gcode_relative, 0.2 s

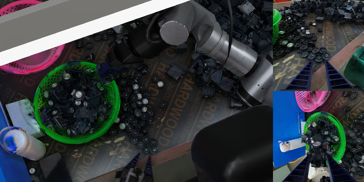R 448 81 205, 13 69 -71, 5 -72 -69, 40. L 206 70 30, 69 -63 -35, -67 -74 0, 31. Camera 100 142 1211, 25 -11 -96, -41 -91 0

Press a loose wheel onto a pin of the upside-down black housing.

T1 G91 G1 X13.6 Y20.3 Z-7.3 A-2.4 B-3.6 C2.4 S14.6
T2 G91 G1 X1.9 Y-0.1 Z1.3 A-0.1 B-0.3 C0.1 S30.5
